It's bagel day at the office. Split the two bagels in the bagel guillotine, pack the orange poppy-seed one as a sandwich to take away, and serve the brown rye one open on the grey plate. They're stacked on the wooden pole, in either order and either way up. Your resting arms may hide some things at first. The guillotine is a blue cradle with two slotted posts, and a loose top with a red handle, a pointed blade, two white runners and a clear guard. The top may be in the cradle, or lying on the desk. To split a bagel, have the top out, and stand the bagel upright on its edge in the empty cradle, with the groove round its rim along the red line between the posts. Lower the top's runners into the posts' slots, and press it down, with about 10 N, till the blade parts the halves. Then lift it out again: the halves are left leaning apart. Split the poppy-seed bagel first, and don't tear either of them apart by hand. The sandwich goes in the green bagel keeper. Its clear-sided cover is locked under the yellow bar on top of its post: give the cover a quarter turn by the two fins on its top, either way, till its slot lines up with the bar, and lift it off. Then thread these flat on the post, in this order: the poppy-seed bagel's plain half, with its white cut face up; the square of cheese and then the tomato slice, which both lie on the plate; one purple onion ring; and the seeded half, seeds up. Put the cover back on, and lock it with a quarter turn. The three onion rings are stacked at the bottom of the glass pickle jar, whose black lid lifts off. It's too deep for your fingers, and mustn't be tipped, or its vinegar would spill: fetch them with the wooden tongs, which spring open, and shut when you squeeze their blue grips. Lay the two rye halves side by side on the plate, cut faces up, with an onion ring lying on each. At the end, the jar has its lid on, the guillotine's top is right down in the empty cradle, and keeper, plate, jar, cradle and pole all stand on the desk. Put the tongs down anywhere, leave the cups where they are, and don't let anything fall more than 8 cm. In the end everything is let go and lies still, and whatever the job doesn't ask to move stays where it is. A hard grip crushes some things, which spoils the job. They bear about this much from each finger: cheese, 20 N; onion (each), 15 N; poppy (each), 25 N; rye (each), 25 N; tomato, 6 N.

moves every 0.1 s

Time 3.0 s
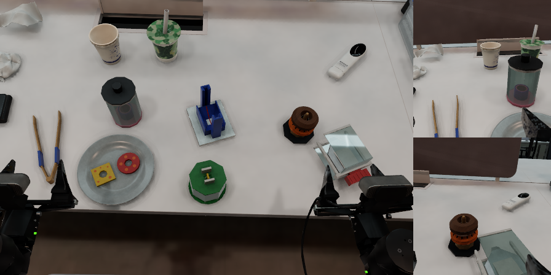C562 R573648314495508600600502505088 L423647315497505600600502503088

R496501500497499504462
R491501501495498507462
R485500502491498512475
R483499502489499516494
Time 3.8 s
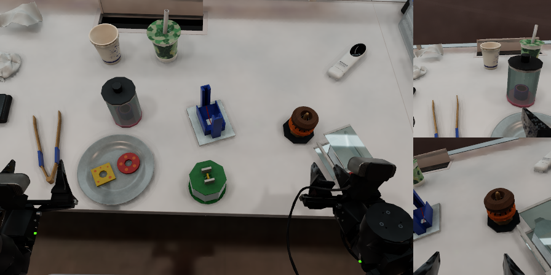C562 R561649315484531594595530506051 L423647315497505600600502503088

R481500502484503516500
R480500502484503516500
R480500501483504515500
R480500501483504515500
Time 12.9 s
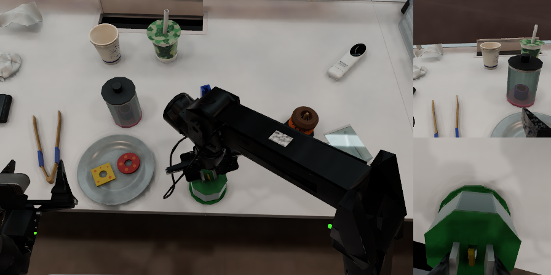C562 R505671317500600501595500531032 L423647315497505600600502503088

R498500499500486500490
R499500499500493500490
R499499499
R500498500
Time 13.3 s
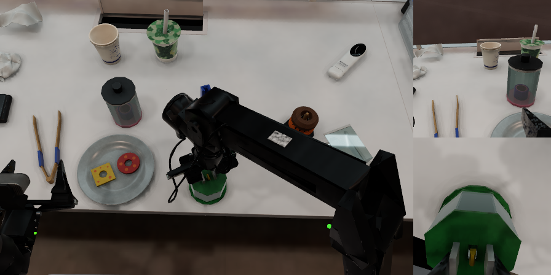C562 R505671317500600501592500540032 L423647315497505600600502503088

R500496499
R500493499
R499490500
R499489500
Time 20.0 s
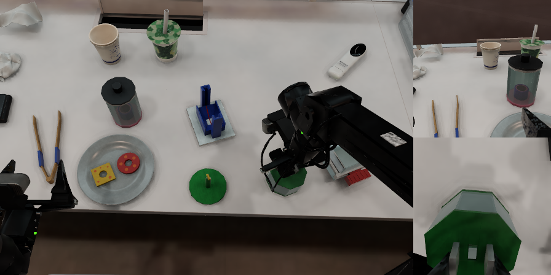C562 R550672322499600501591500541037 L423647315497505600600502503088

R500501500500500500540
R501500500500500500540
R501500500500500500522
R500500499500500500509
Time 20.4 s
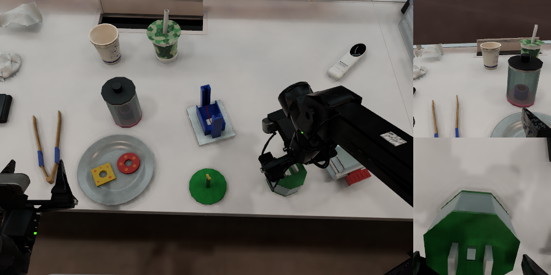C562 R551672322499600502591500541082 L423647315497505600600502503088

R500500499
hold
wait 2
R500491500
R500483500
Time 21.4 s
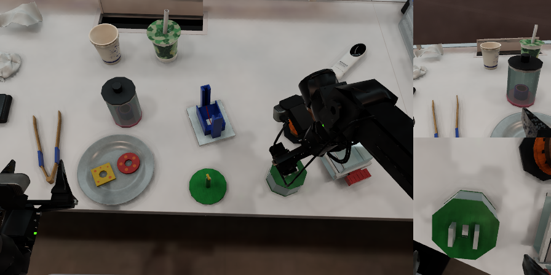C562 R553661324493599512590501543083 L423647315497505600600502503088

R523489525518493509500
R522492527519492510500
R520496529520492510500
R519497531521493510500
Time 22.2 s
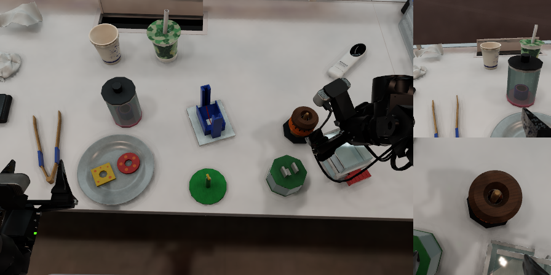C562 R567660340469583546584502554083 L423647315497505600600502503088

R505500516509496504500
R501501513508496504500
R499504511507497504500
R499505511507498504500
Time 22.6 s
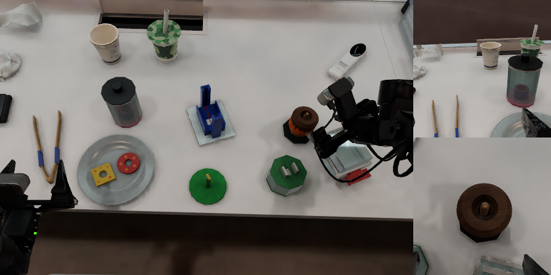C562 R568661344464578551583501556083 L423647315497505600600502503088

R499503511507498503500
R499501511507498503500
R499501510506498503500
R500502509506498503500
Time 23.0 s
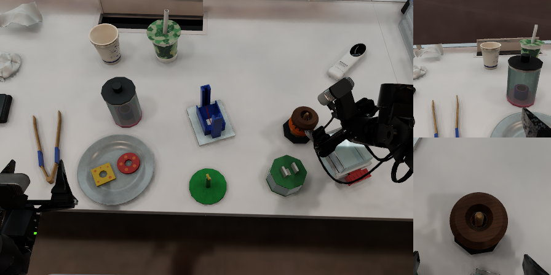C562 R568663347460573556582500558083 L423647315497505600600502503088

R500502508505498503500
R499500506503499502500
R499498504
R499498502
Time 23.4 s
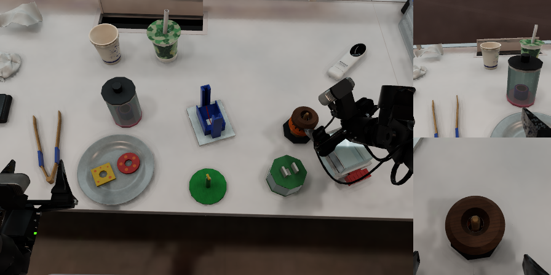C562 R568664348459571557581500558083 L423647315497505600600502503088

R499498502
R499498502
R499498502
R499498502
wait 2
R498503504
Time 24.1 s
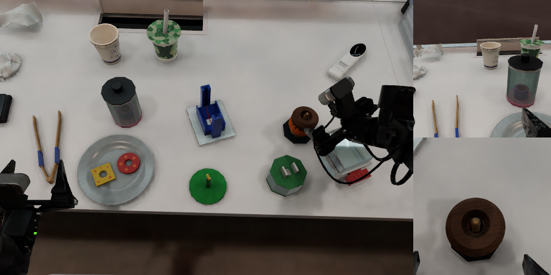C562 R568664349458570558581500559083 L423647315497505600600502503088

R496506507
R494510511
R493511512
R495510512
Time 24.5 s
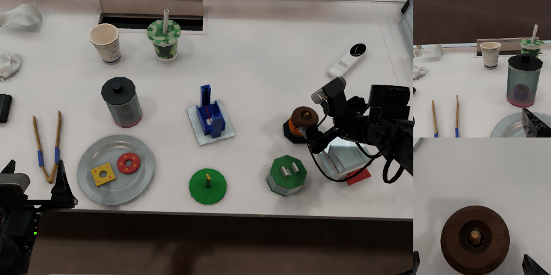C562 R566668352457570557581501559083 L423647315497505600600502503088

R499505508
R499504506
R498505506
R498506506
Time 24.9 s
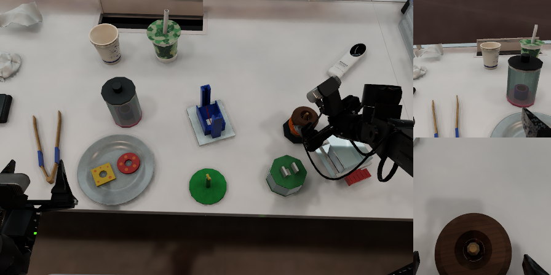C562 R564670354458570557581501559083 L423647315497505600600502503088

R499505506
R499505506
R498505506
R499504504
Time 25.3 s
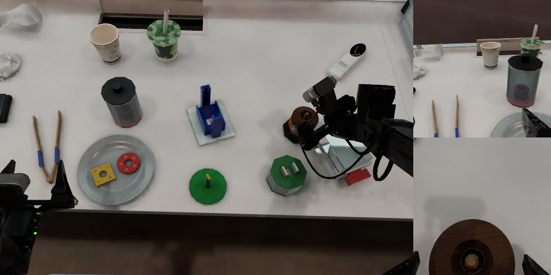C562 R563672356458570557581501559083 L423647315497505600600502503088

R501501503
R502500502
hold
hold
hold
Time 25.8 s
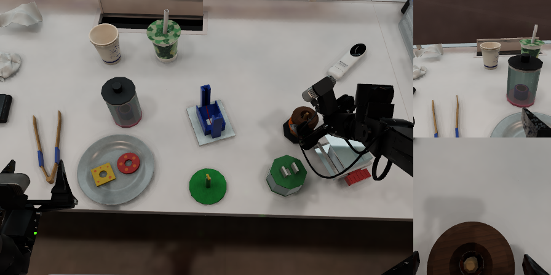C562 R563672356458570558581500559083 L423647315497505600600502503088

hold
hold
hold
hold
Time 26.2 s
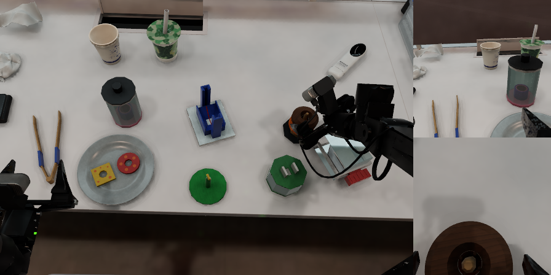C562 R563672356459570558581500558083 L423647315497505600600502503088

R500500500500499500476
R500500500500499500476
R499500499500499500486
hold
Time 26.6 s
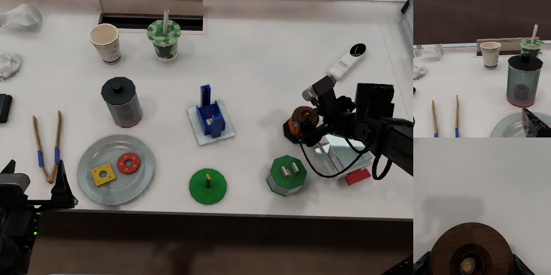C562 R563672357458570558581500558063 L423647315497505600600502503088

R499492498
R499484498
R499473499500500500506
R500467500
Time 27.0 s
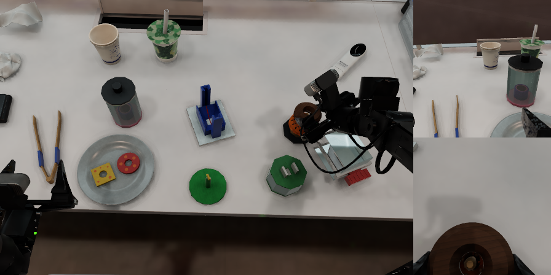C562 R563666357458570558581500559063 L423647315497505600600502503088

R497471501
R494478502500499500500
R483489510
R474495518500498500500
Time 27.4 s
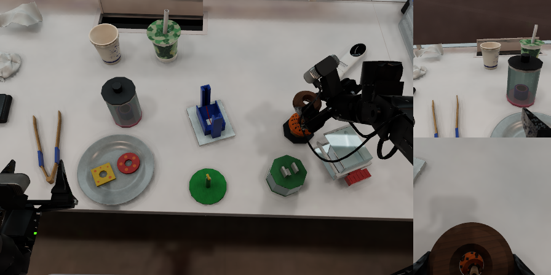C562 R561659358458570558580499560063 L423647315497505600600502503088

R473499520
R476506520500499500500
R476510522
R476513523501500500500
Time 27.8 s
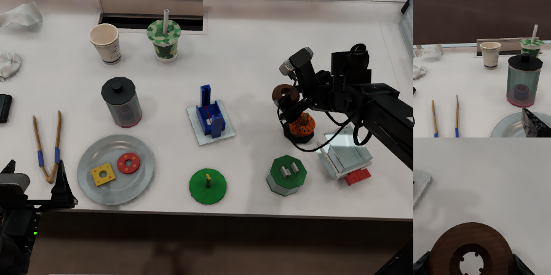C562 R549663366456571555578500563063 L423647315497505600600502503088

R475515522502499501500
R477516522
R479516520502500500500
R486509515
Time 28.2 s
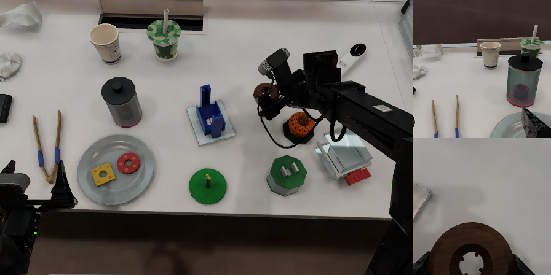C562 R539670372455571554577500564063 L423647315497505600600502503088

R491508511502500500500
R494510509
R495512509
R495509508502500500500
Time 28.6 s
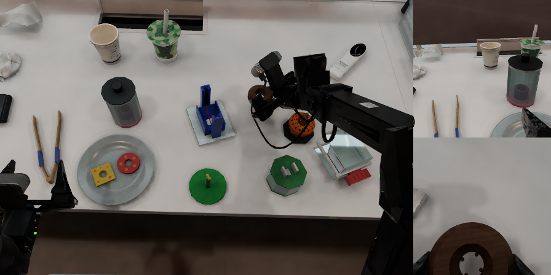C562 R537675374455571554576500565063 L423647315497505600600502503088

R495506507
R496504506
R497503506
R497503506
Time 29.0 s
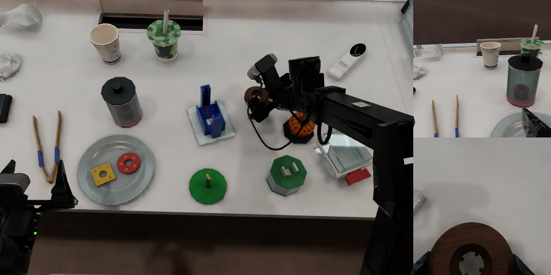C562 R536678376454571554576499565063 L423647315497505600600502503088

R497504506501500501500
R498503505
R498500503
R498497503
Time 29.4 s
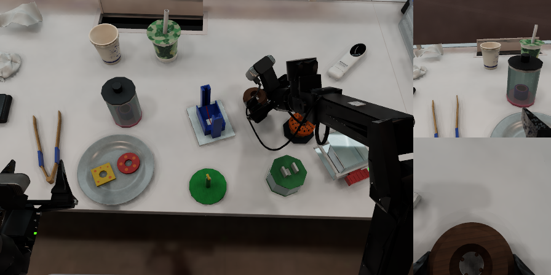C562 R535680376454571554576499565063 L423647315497505600600502503088

R499497503
R499497502
R499497502
R499498501
R499498501
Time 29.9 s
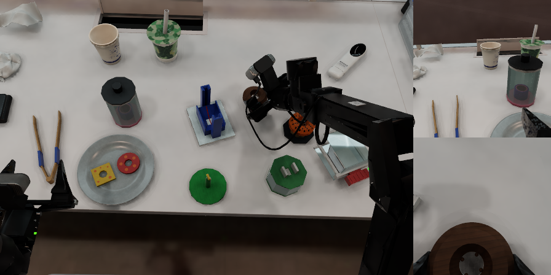C562 R535680377454570554576499565063 L423647315497505600600502503088

hold
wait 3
R500504500
R500507500
R500510500
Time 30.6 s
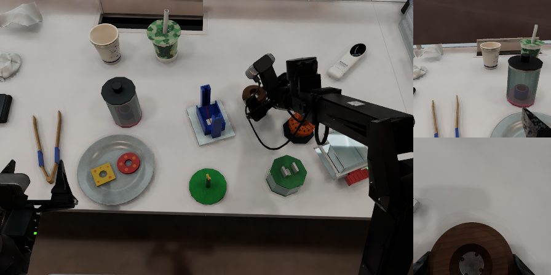C562 R535680378453569555576499565063 L423647315497505600600502503088

R500512498
R500512498
R500511499
R501510499
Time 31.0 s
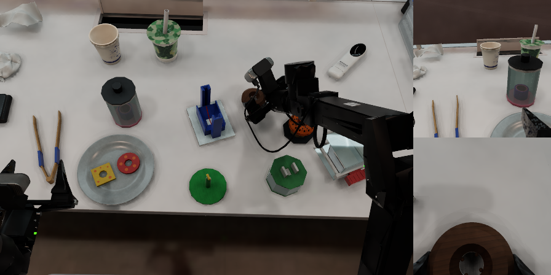C562 R535683378453569555576499565063 L423647315497505600600502503088

R501507498
R501505498
R501504498
R501503498
R501504498
R501504498
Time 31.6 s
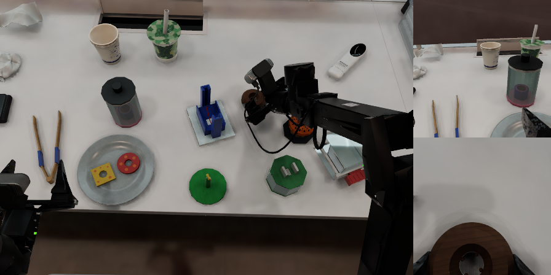C562 R535684377453569555576499565063 L423647315497505600600502503088

R500503499
hold
hold
hold
hold
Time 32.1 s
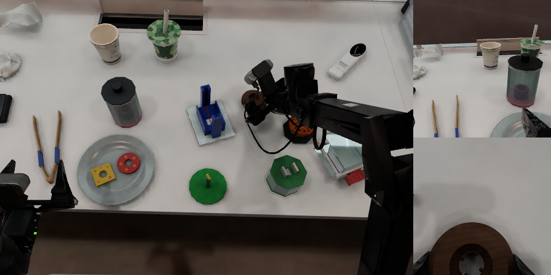C562 R535684377453570555576499565063 L423647315497505600600502503088

R501500500500500500521
R500500500500499500521
R504495495500499500513
R507489491
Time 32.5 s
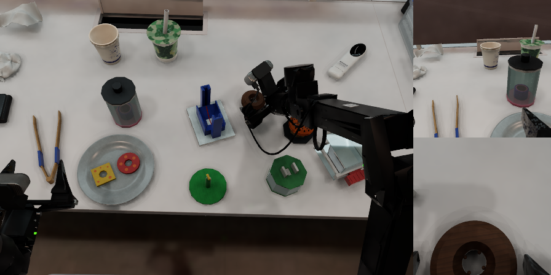C562 R535684376453570554575500566083 L423647315497505600600502503088

R512478485499500499500
R518469482
R525467475497501497500
R531468470495502496500
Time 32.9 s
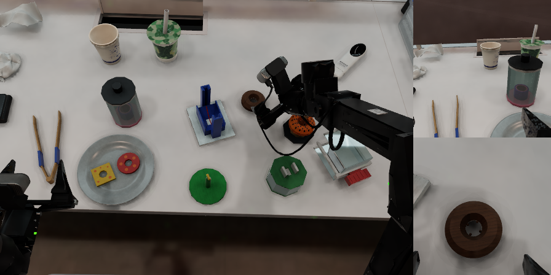C562 R540675371454571554576500565083 L423647315497505600600502503088

R532476469495502496500
R530484471495501496500
R527489473495500497500
R527491474496500497500
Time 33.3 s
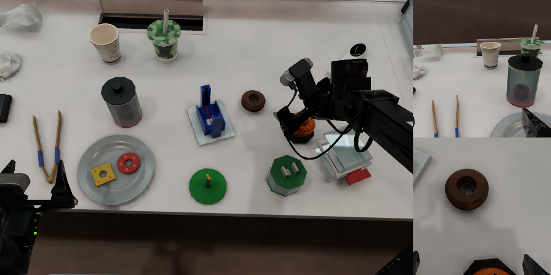C562 R552667361459575551578499563083 L423647315497505600600502503088

R527493475497501497500
R524495478497500497500
R518496482497500498500
R513502487497500499500
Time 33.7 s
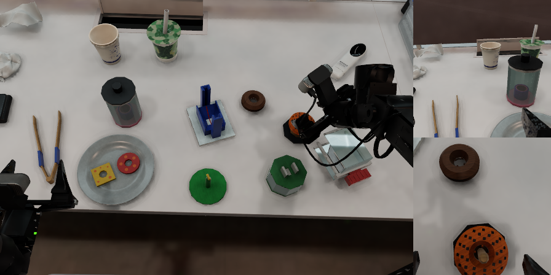C562 R562664354463578550579499561083 L423647315497505600600502503088

R510507490497500499500
R509508492
R507507494
R506506495499499499500
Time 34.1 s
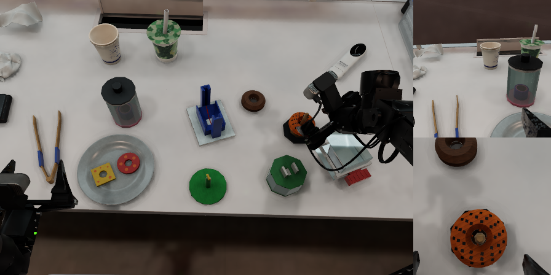C562 R565667352464580548580499561083 L423647315497505600600502503088

R506504496
R506504497499500499500
R506505496
R504504497
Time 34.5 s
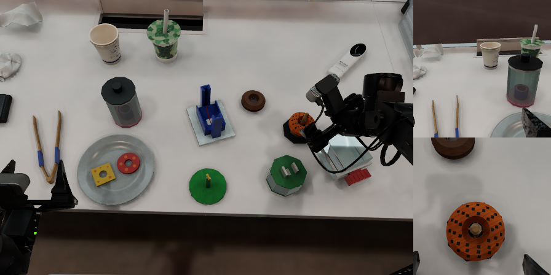C562 R567668350465580548580499560083 L423647315497505600600502503088

R503503498
hold
hold
hold
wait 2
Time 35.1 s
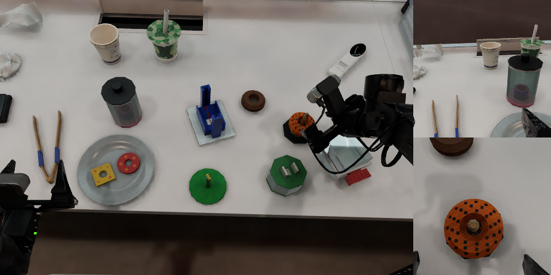C562 R568669350465581548580499561083 L423647315497505600600502503088

hold
hold
R498505501
R496509504
R494513508
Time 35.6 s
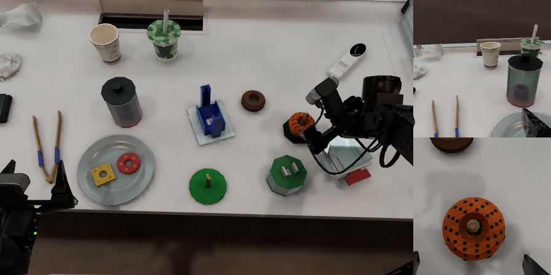C562 R567671351464581547579500561083 L423647315497505600600502503088

R494513510
R495512509
R498507506
R498505506
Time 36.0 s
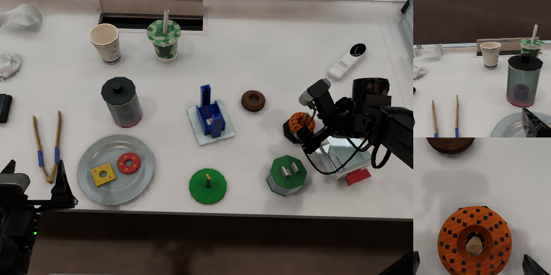C562 R565675353464581547579500561083 L423647315497505600600502503088

R498505506
R498506506
R498505506
R498505506
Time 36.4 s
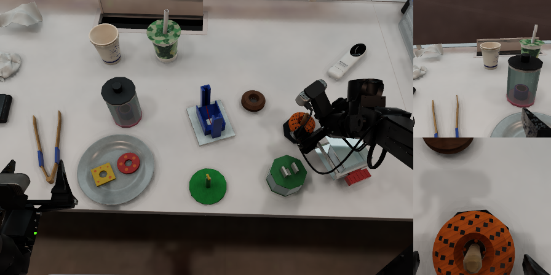C562 R564678354464581547579500561083 L423647315497505600600502503088

R498505506
R499503505
R500500504
R501499503
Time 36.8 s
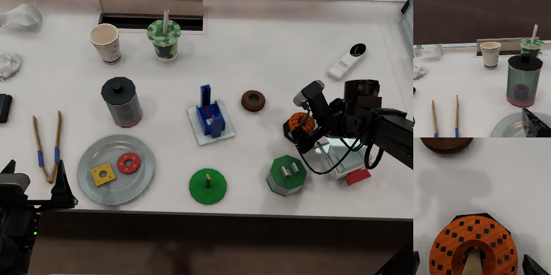C562 R564680355464581547579500561083 L423647315497505600600502503088

R501499503
R501499503
R501498503
R500498502
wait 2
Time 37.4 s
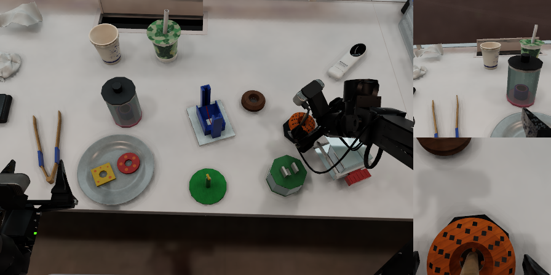C562 R564679356465581547579499561083 L423647315497505600600502503088

hold
hold
R501499501500500499476 L511499503496501498460
R500499500500500499476 L522498505493502495460
R500500500500500499486 L529493507491502493474
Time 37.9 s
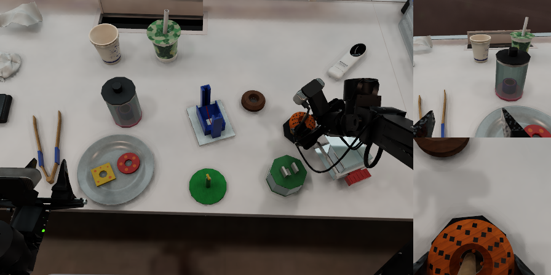C562 R564679356466581548580498560063 L430648316502513599600499498052

L530491508490501491494
L529491507490501491500
R500494499 L530492507490501491500
R500488498499500500506 L532493507488501491500
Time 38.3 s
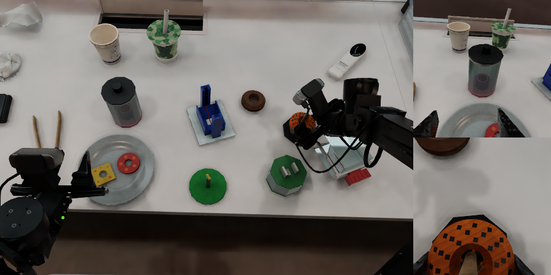C562 R564679356466581547580498560063 L441645319508524597599490495049

R500484499 L531495506488501492500
R500480501 L531495506488501492500
R499477500 L532495506488502492500
R499476500 L531494505488502492500
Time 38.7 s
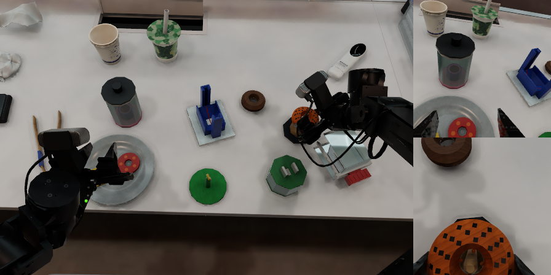C562 R564671356466582547580498560063 L456643322515540590597478493049

R500476500 L533495505488503492500
R500476499 L535496505487504492500
R499477499 L534497504488504492500
R497481499502497502500 L534496504487503492500
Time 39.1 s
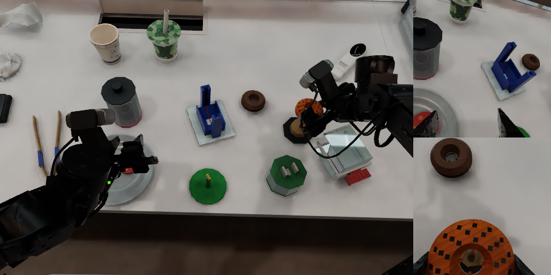C562 R563663356466581547580498561063 L469641325524551583594467493049

R496485498503495504500 L536497505486504492500
R495487499503494505500 L534497505487504492500
R489486499504492507500 L534499505487504492500
R482485497506490509500 L535499506487504492500
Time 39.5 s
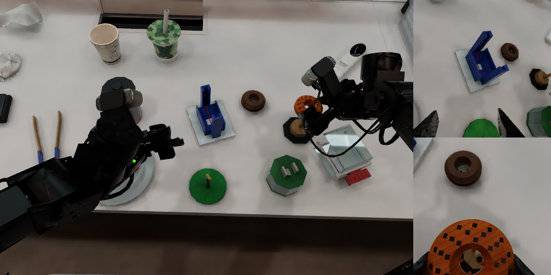C562 R561659355458578547575501566063 L482640328533560572590456495049

R480485496506489510500 L534499505488504493500
R478488497507489510500 L533504508487504493500
R476491497507488510500 L533508511486504492500
R477492497507489509500 L528510511487504492500
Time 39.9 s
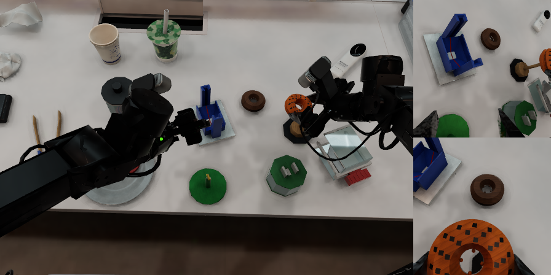C562 R554656353444569545567505574063 L495642332543567560585447498049

R473492496508488510500 L515505505493502495500
R469492495509486512500 L505500501497501498500
R466492494510484514500 L501497500
R465493494510483514500
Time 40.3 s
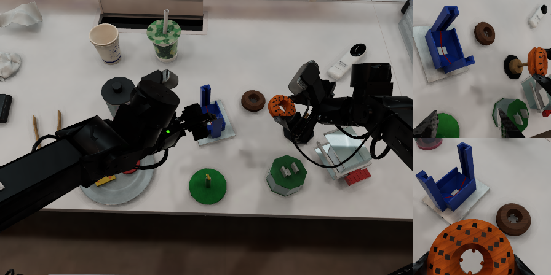C562 R543655351428556541553506585063 L498643333546568557583445500049

R465495494509484514500
R466496493509484514500
R466495493510484514500
R467496493509484514500
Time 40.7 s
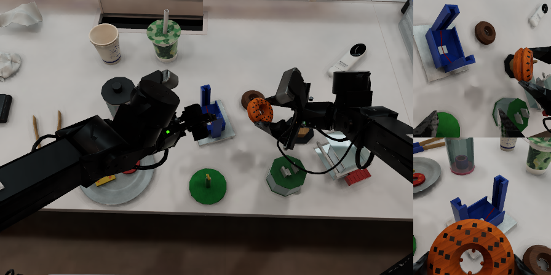C562 R531654348414540531535504594063 L498643333546569556583445500049

R467495493509484515500
R467495492509484515500
R467495492509484514500
R468495492509484514500
